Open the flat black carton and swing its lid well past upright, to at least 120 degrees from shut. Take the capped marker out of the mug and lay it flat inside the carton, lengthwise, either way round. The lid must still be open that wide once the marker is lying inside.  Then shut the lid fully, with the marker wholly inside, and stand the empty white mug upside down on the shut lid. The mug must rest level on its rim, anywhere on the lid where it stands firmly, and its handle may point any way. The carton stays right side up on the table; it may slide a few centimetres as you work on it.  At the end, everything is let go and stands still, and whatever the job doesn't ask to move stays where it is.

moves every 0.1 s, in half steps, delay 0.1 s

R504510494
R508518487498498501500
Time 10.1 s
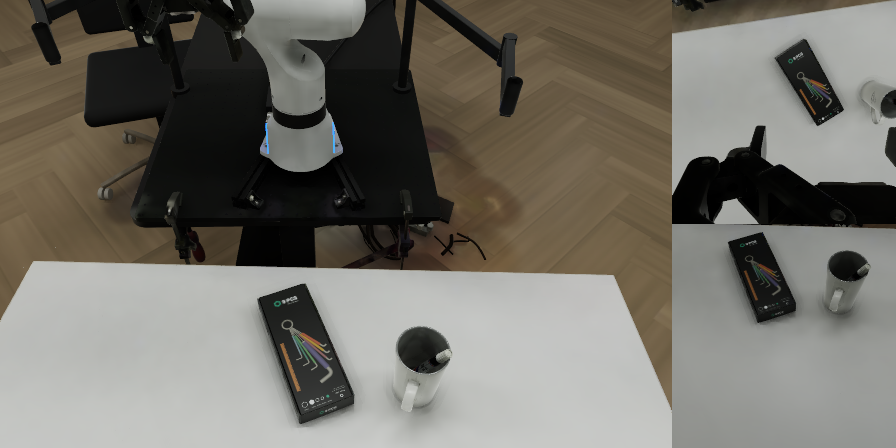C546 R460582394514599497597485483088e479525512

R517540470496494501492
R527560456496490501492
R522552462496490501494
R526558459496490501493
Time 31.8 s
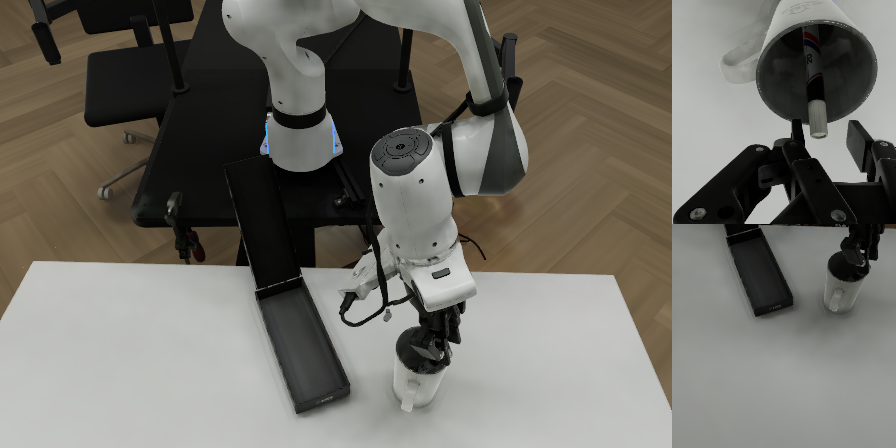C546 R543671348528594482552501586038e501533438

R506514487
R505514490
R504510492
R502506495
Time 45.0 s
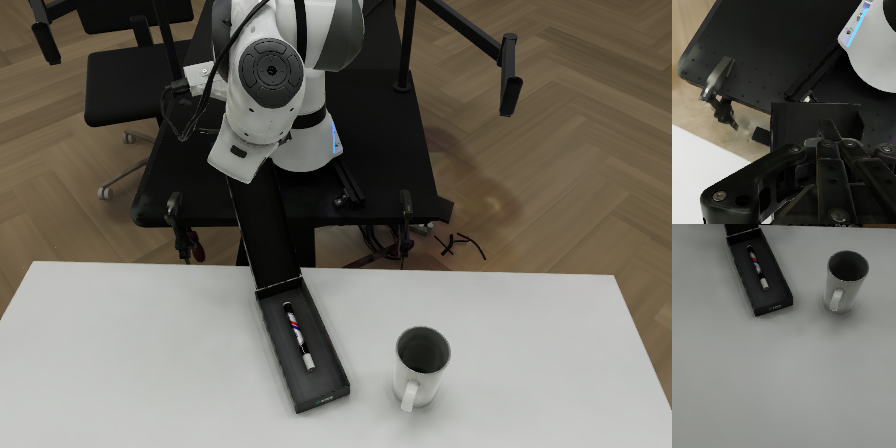C546 R461640428476578558592499539000e471519487

R470518577493504498500
R477518555493504498500
R485532540491504499500
R486544526491502499500
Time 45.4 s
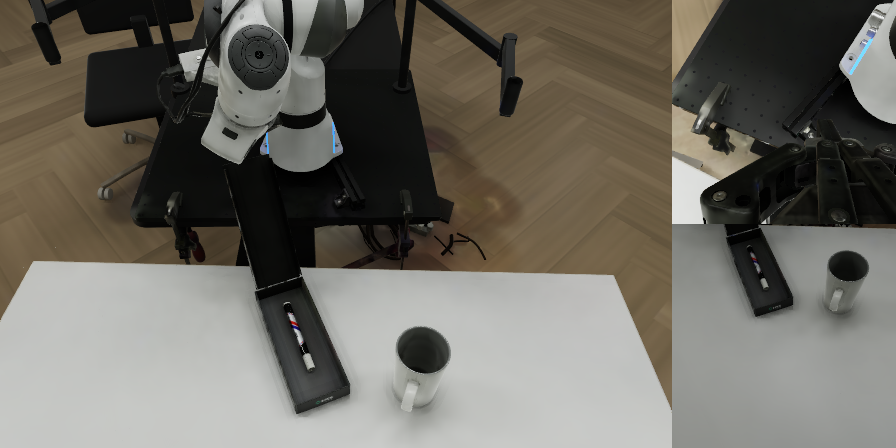C546 R457642439476578558592499539000e468521498

R492554507491502499500
R497558492493504498500
R508540463490504497500
R512524440489504498500
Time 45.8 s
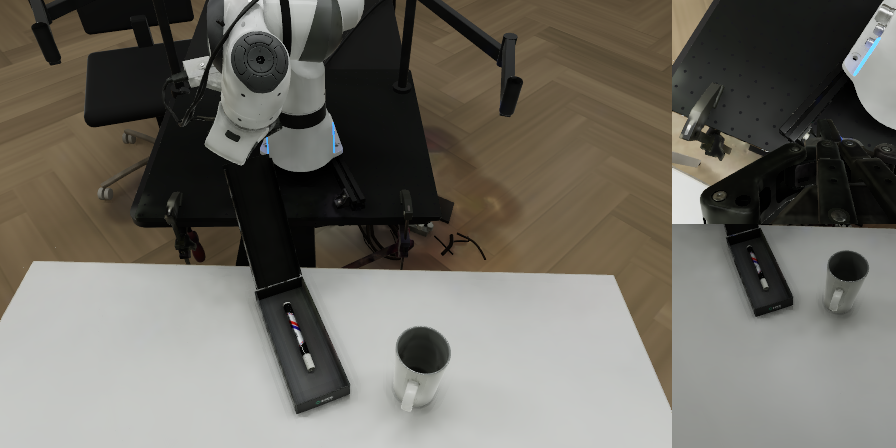C546 R457649442477580556592499540000e468521499

R519500417486504497500
R528482401483506493500
R528476407485506495500
R532474401483506493500
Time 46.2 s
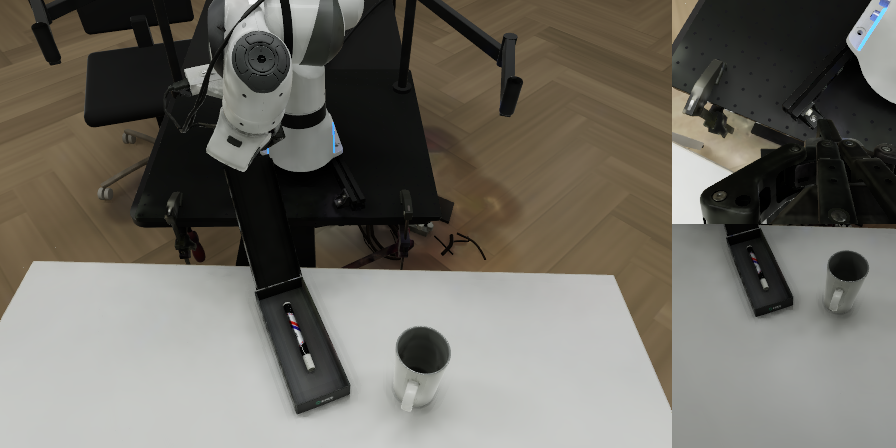C546 R459649434478583551592500539000e468521497

R538474393480504492500
R540478392480504492500
R542480391482504492500
R540484388482504492500
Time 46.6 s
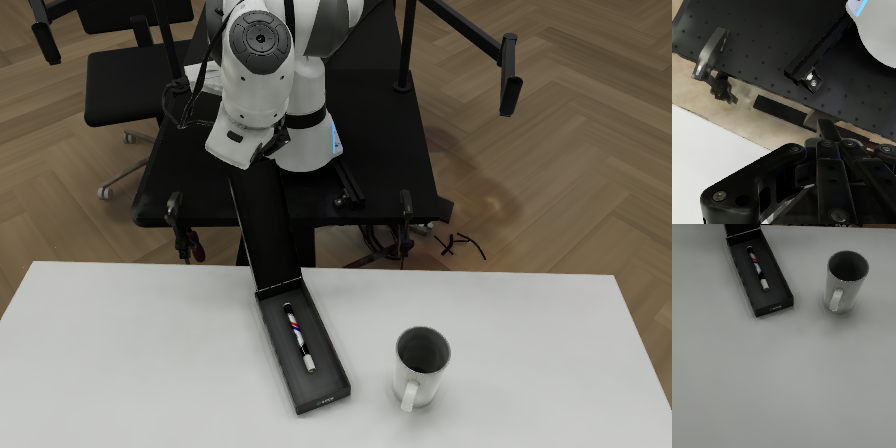C546 R464645423482589543592500539000e468521495

R538488393484504491500
R539496390485502493500
R540502386485502493500
R540506386485502493500
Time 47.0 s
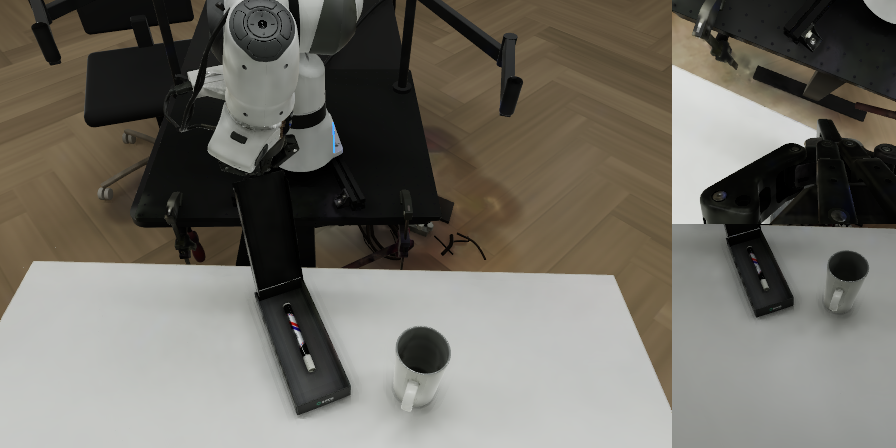C546 R469643411485593534592500538000e469520491

R541514383485502493500
R540520381482502492500
R540526381482502492500
R539532384482500492500
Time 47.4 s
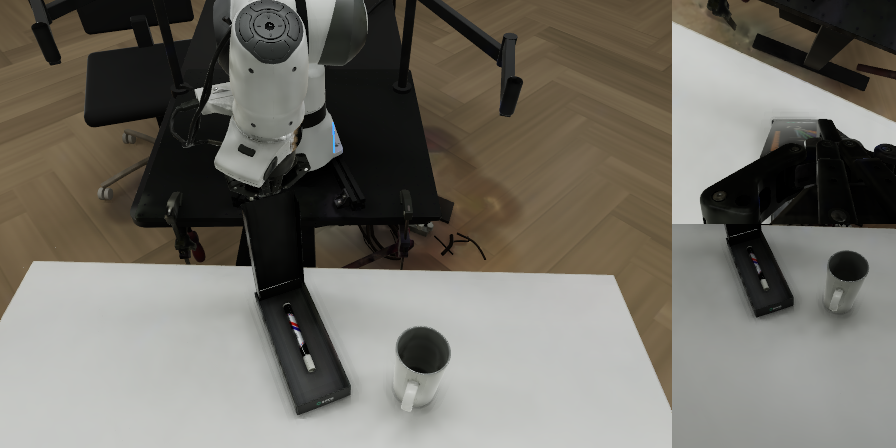C546 R474645398489596526593501538000e471519483

R539538384482500492500
R537542385482500492500
R535550385482500492500
R531556387482500492500
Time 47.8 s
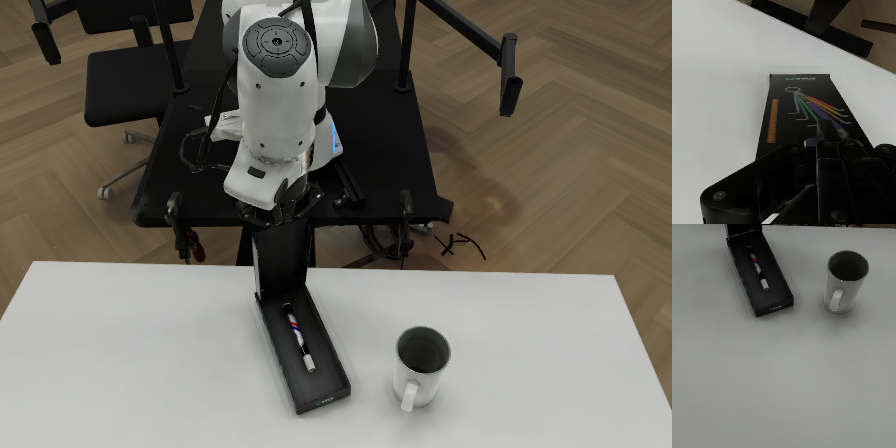C546 R480650386493598516593500538000e475519474

R528556394482500492500
R519544412485500495500
R515540422488500496500
R514536427488500496500
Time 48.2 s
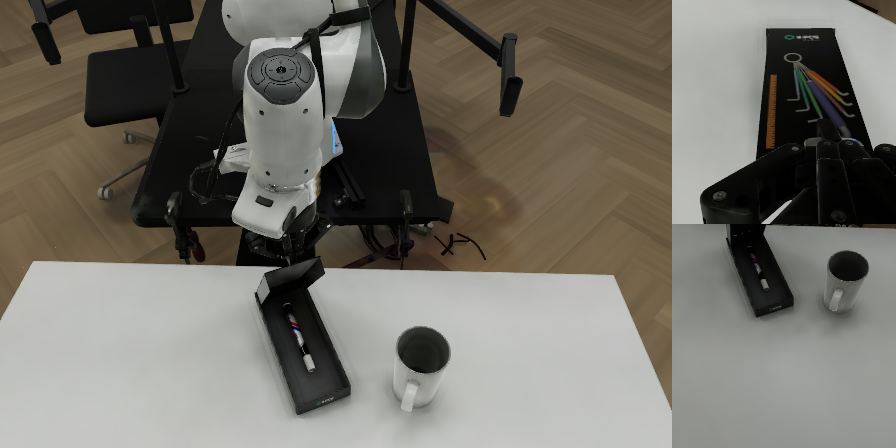C546 R484657376497600509593500538000e479520465

R513532431488500496500
R511530436488500496500
R511526441490500497500
R509522448493500498500
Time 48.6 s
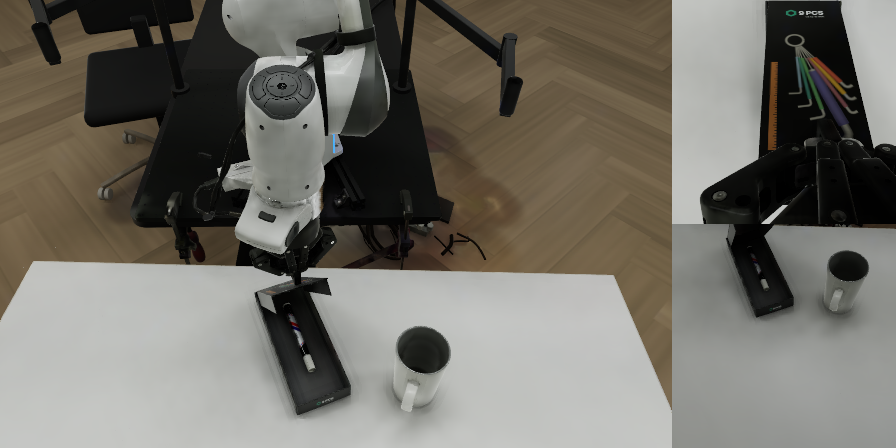C546 R485661372499600505593499537000e482521460

R508520450493500498500
R508520450493500498500
R508520452493500498500
R508520452491500499500
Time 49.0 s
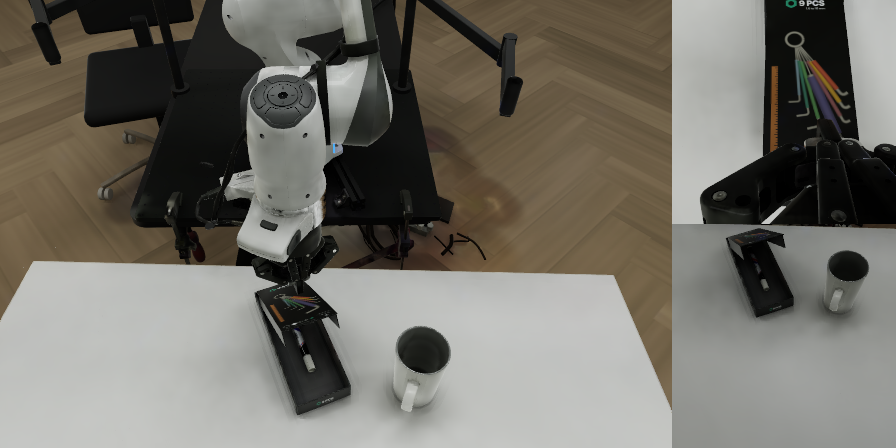C546 R486663369500600503593499537000e483521458

R505518456493500498500
R505514460493500498500
R502510463
R502506463
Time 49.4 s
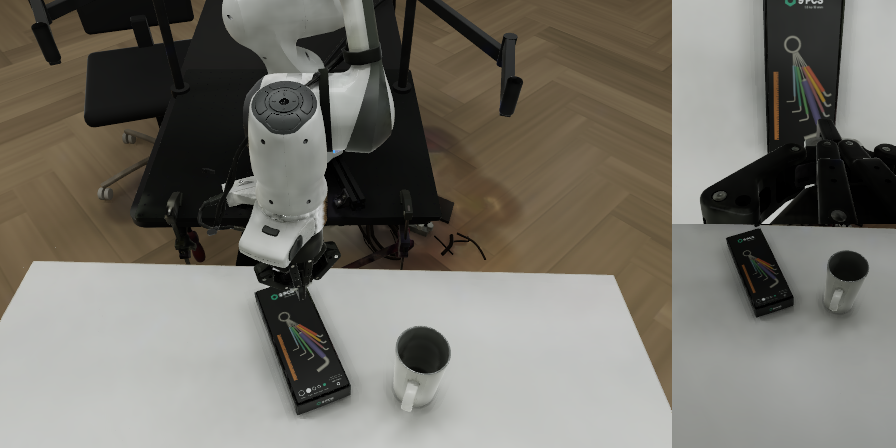C546 R487664368500600502593499537000e484522456

R500506466
R500506466
R501506472
R500506481
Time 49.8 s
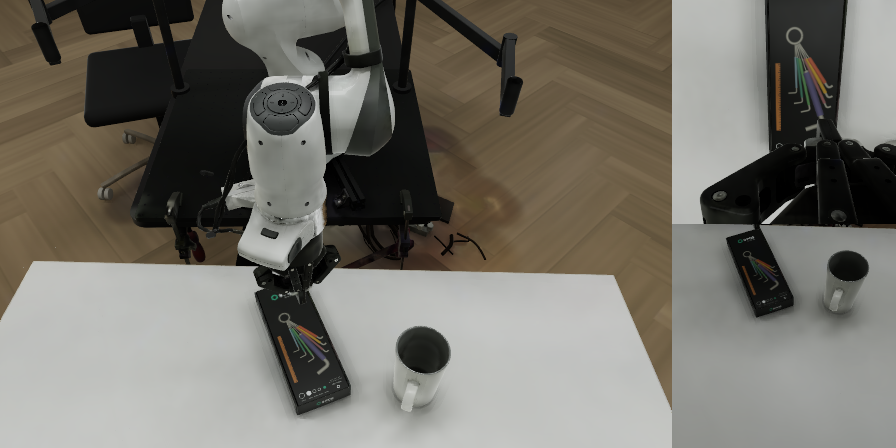C546 R487664365501600500593499537000e485522454

R500504489
R501502496
hold
R501496502
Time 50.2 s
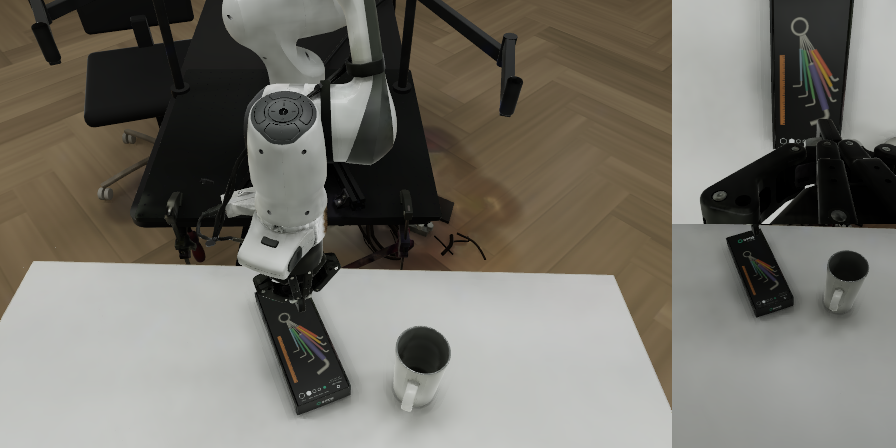C546 R487665363500600500593500537000e486523452

R501496504
R501496504
R501496504
R501496504
R501496504
R501496504
R501496504
R503496503499504498500
R505496502499508496500
R510496505497518492514
R517498505496526489506
R521498505494536483509
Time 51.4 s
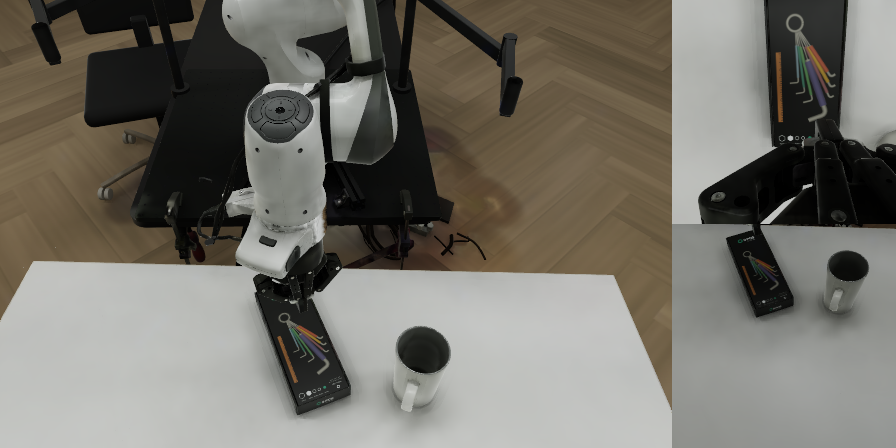C546 R488665363503600499595497532011e485523453

R525500506493542479500
R526500508493546479511
R524498508494548479506
R524498508496550476511
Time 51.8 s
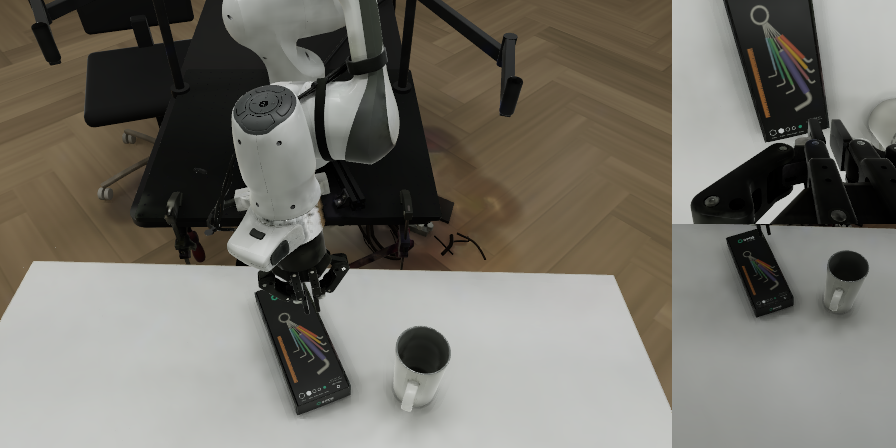C546 R493665363514599493598487512018e485523454

R524496506496550476506
R523496504497548475512
R521498505499548475507
R519498506499546475512
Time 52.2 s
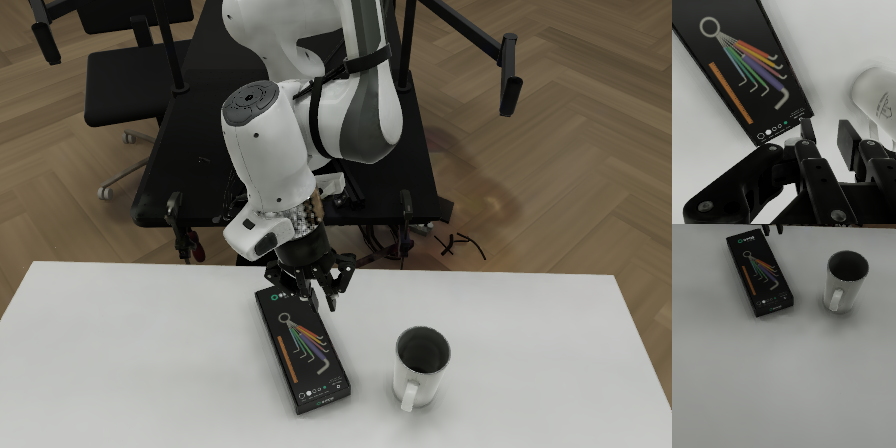C546 R498664363525596487595473487030e486522455

R517500505501544474506
R515504505501542474511
R514506503503542473506
R514512503505542473511
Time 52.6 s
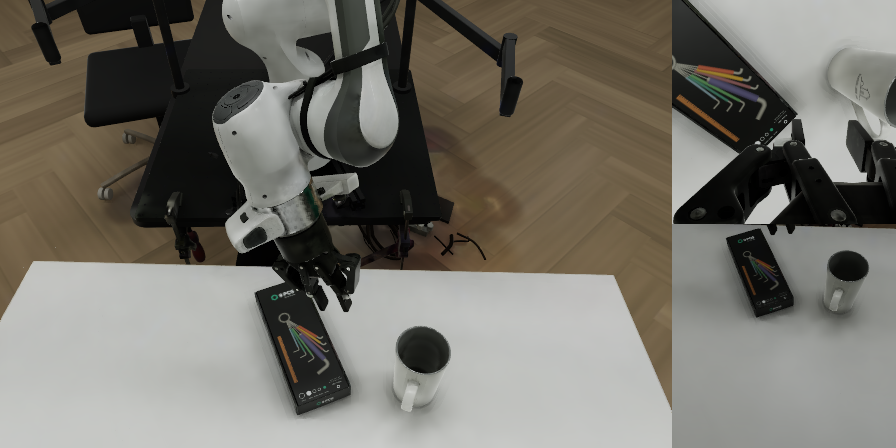C546 R502664363535591480585460465043e486522455

R514516503506540470505
R516520503508540469511
R515524501510538469506
R515528501514538467512
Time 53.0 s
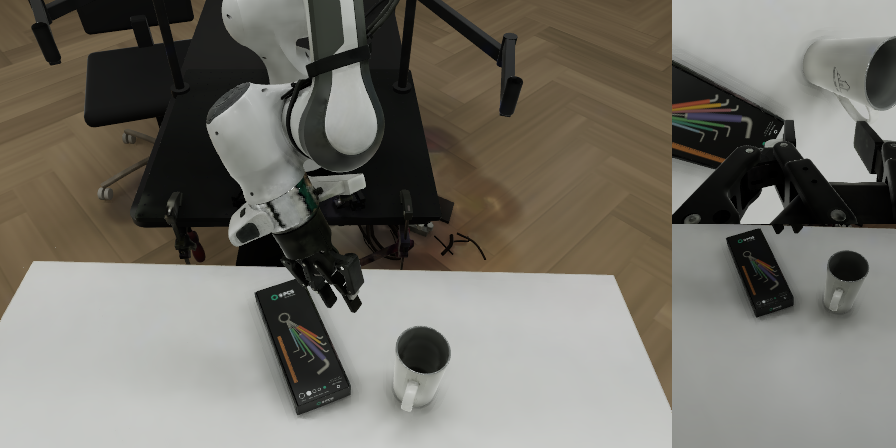C546 R505665363544585473567448447054e486522454

R515530499514536467507
R514532497515536465512
R515532495515536465506
R514532493515534465511
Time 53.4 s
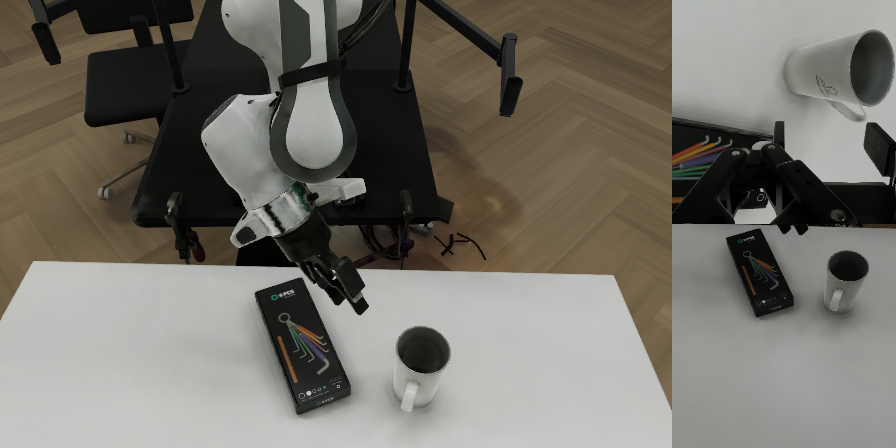C546 R509667364555577468543441431067e486524451

R516532492517534464506
R516532492519534463512
R516532492521534463507
R516532492522534460512
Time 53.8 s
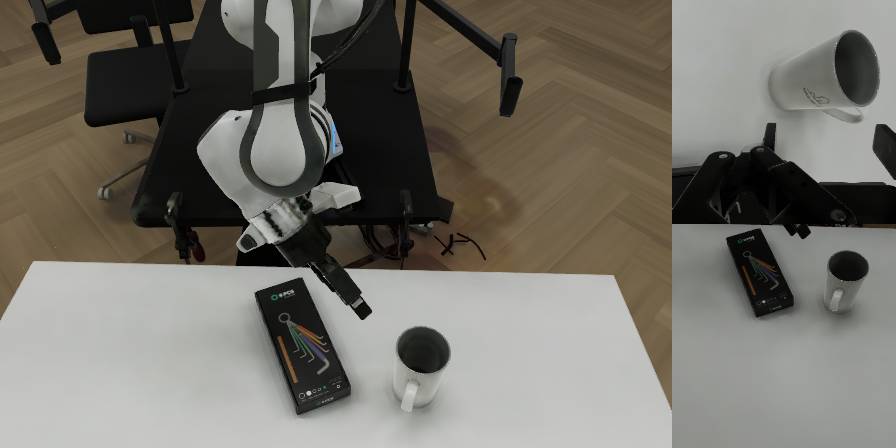C546 R512669364562570463522440423079e486525447

R514532493524534460506
R512534491526532459506
R510538492527532458500
R509540490527530458500
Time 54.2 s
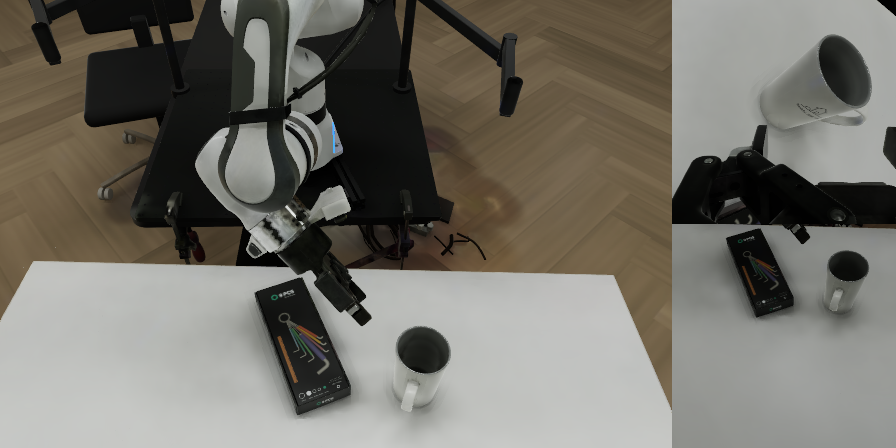C546 R514671363569560459498445416086e486528442

R509542488527528458500
R508542487529526456500
R505544485531526455500
R505544485531526455500
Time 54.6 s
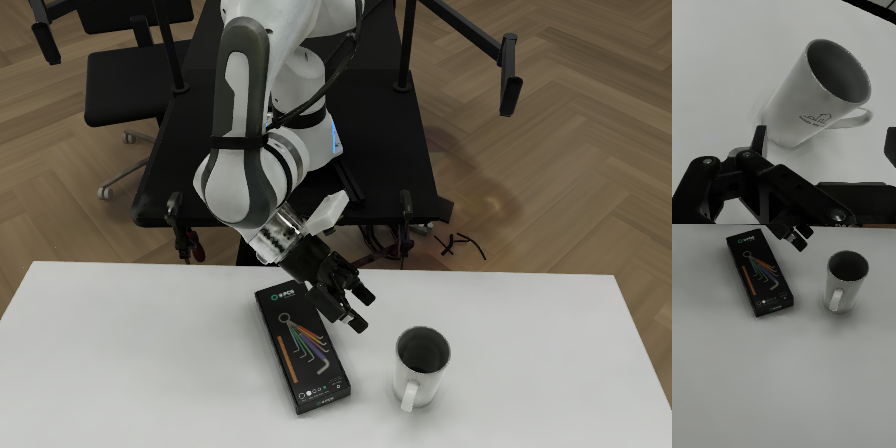C546 R516674363575549456476458413086e485532434

R506546487532524454500
R508546487532522454500
R508546487532520454500
R510548486531518455500
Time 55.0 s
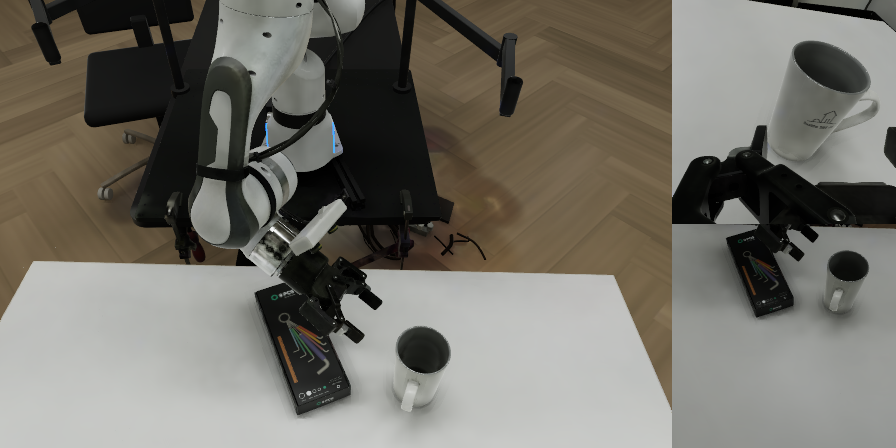C546 R517678362579539453459476412086e484539426

R512548485529516458500
R510542488523510468500
R510540488519508476500
R510534488515506482500
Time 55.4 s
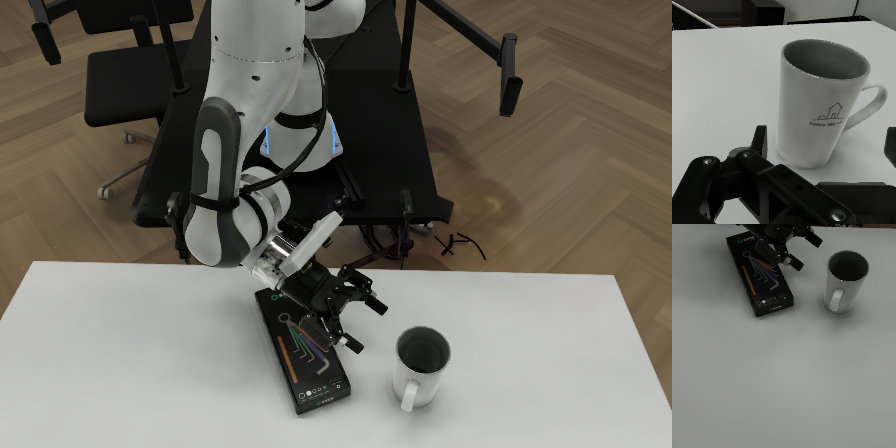C546 R519682361582531451452491413086e482545419

R512530487514504484500
R510526488512504485500
R509526488510504488500
R509528490509504490500
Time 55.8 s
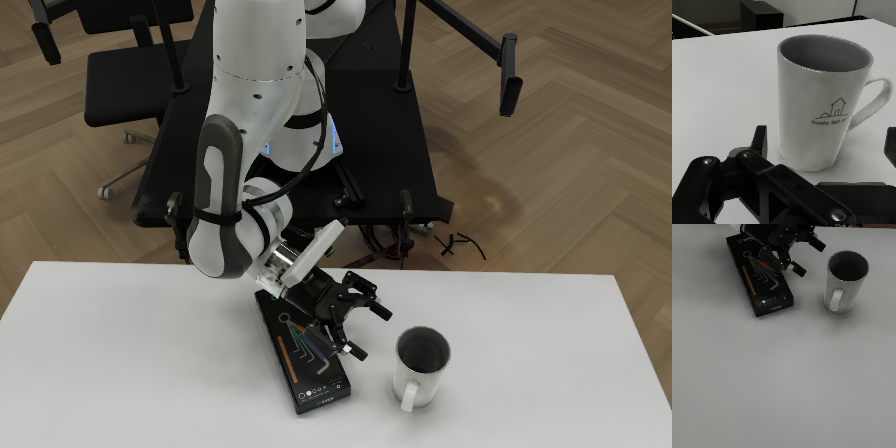C546 R521684359582529451450495413086e482549417

R506526494507502491500
R504522494508502493500
R501518496508502493500
R499516498508502493500
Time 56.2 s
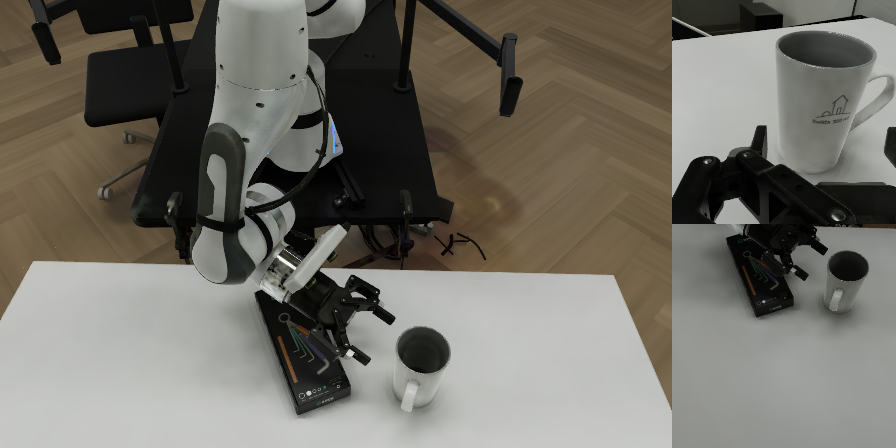C546 R522686358582528451450496413086e482550415

R499514498508502493500
R497514499508502493500
R498514501506502494500
R498510501
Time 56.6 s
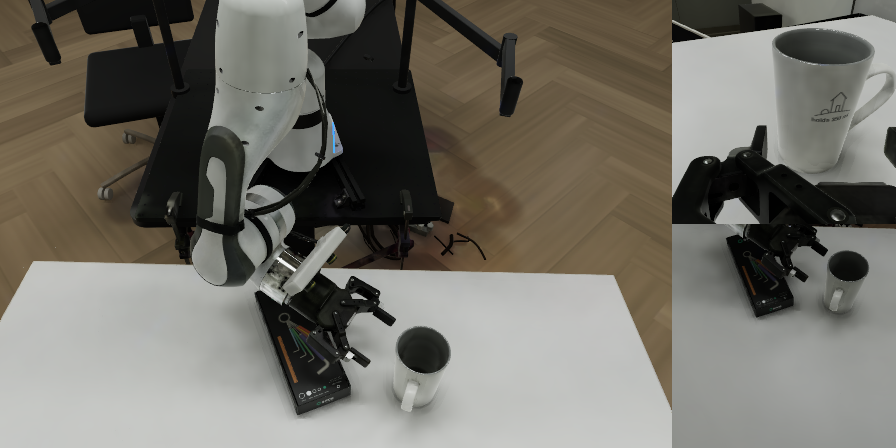C546 R522687358582528451449499414086e482551415

R501506502
hold
hold
R503496501
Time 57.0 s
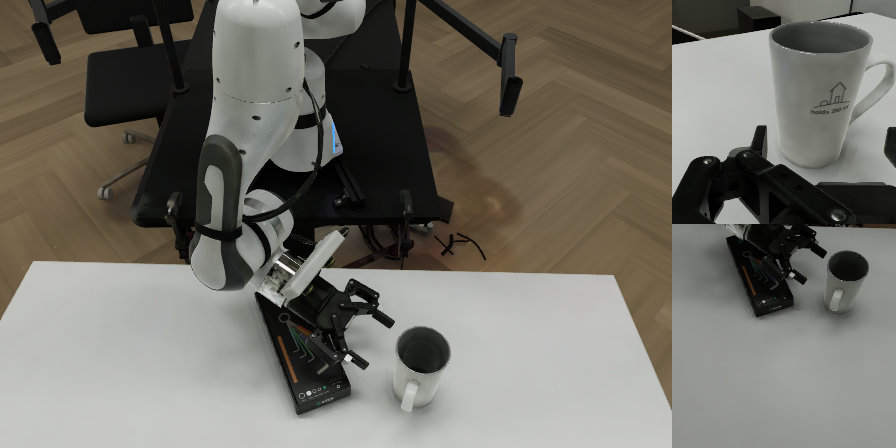C546 R522688358583527451449501414086e481553413

R501496502
R501496502
R499496503
R499496503
R499496503
R499496503
R498496501
R498496501
R505498496
R512498491
R530500483
R546502475
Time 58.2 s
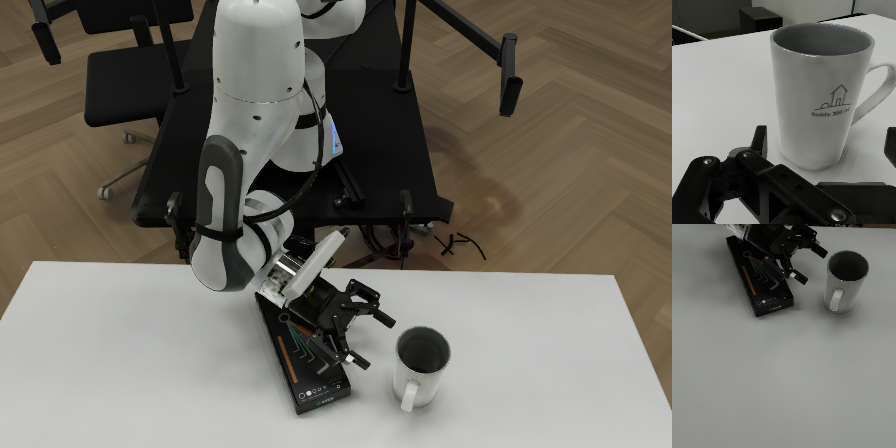C546 R523687358583527451450500414086e482553413

R556508467
R557514464
R544518474
R536520476502502506500
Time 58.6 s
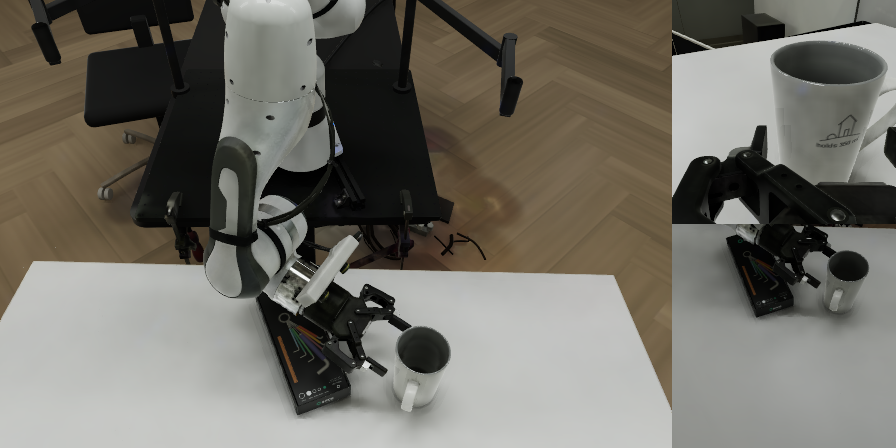C546 R530686354584525452450500413086e484553413

R530522478502504506500
R521522482504504505500
R524524483503504503500
R524524483503504503500
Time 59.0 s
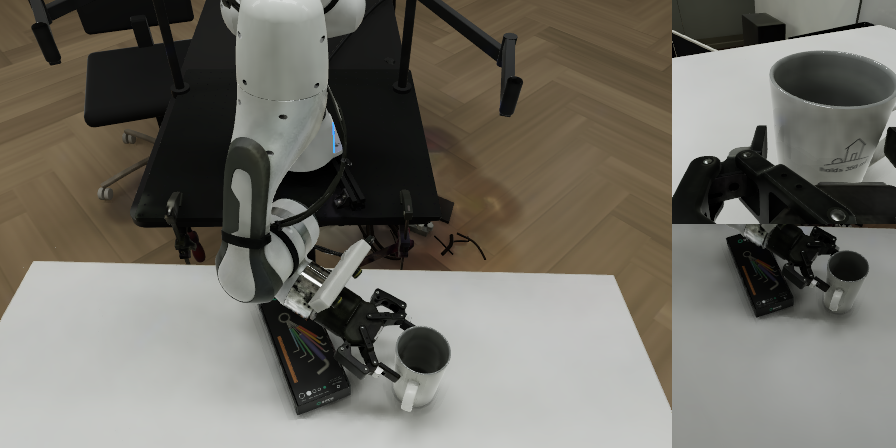C546 R534686352584525452451500413086e485553413

R522524484503504503500
R522526486504504505500
R522528486504504505500
R524528485504504505500
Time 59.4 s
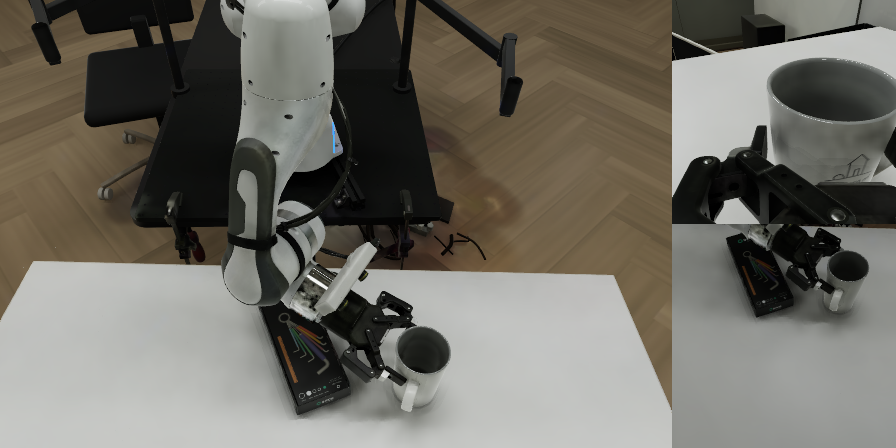C546 R536685350584525452450500413086e486553413

R519526489
R519526489
R517526489
R516526492
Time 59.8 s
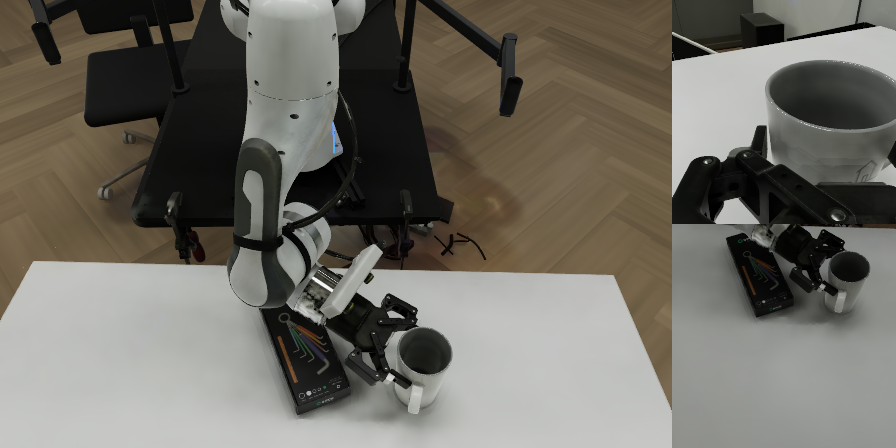C546 R538685349584526452450500413086e487553413

R512526493
R511526496
R511528496
R511528496
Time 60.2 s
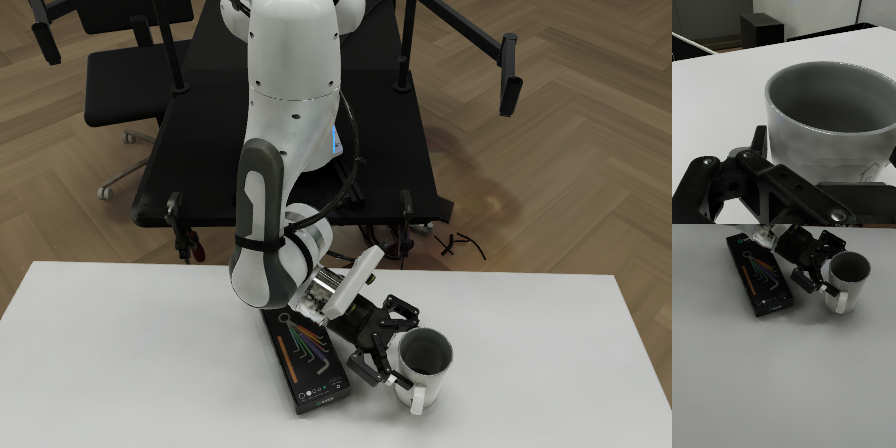C546 R538686348583526451450500414086e488554413

R509524497
R506516498
R501508497
R497502497
